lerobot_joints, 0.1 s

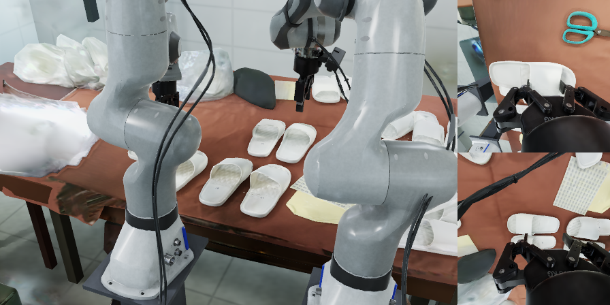R joints 18 24 7 -106 -4 129 -63, 584 31 160, 0 0 -100, -100 0 0, 88. L joints -9 5 33 -143 1 140 115, 396 414 105, -13 -1 -99, 99 -2 -13, 71. Camera -693 -231 792, 79 31 -53, 37 -93 -1
{"right_j1.pos": 17.7, "right_j2.pos": 23.6, "right_j3.pos": 6.8, "right_j4.pos": -105.6, "right_j5.pos": -3.8, "right_j6.pos": 128.9, "right_j7.pos": -62.9, "right_grip.pos": 100, "left_j1.pos": -9.3, "left_j2.pos": 4.5, "left_j3.pos": 32.6, "left_j4.pos": -143.1, "left_j5.pos": 1.0, "left_j6.pos": 139.9, "left_j7.pos": 115.1, "left_grip.pos": 81}

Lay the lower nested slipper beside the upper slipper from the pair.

{"right_j1.pos": 17.7, "right_j2.pos": 23.6, "right_j3.pos": 6.8, "right_j4.pos": -105.6, "right_j5.pos": -3.8, "right_j6.pos": 128.9, "right_j7.pos": -62.9, "right_grip.pos": 100, "left_j1.pos": -7.8, "left_j2.pos": 2.6, "left_j3.pos": 34.6, "left_j4.pos": -146.7, "left_j5.pos": 2.7, "left_j6.pos": 142.4, "left_j7.pos": 113.3, "left_grip.pos": 35}
